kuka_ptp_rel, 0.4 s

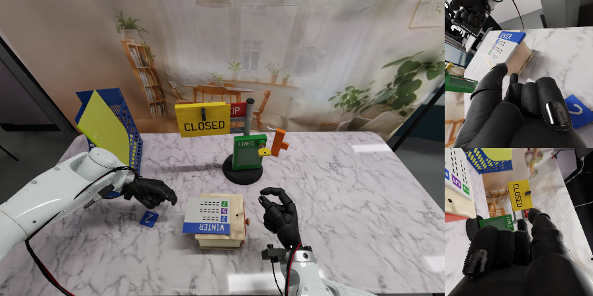R joints -88 -36 22 -118 24 -34 -66, 350 -119 242, 59 46 66, -80 28 52, 23, tips 19 -122 196, 20 -155 194, -3 -121 122, 12 -123 89, 27 -118 103. L joints 50 -40 -32 -76 -35 35 -55, 394 148 125, -23 -97 -5, 4 5 -100, 20, tips -10 124 214, -17 151 198, -22 118 121, -8 119 114, 8 117 107. Camera 90 -12 704, 68 0 -73, 0 -100 0

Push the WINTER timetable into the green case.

R: GRIP(26.2)
L: PTP_REL {A1 -1.26, A2 -3.45, A3 1.67, A4 3.64, A5 0.54, A6 -1.05, A7 -3.02}
L: GRIP(23.9)
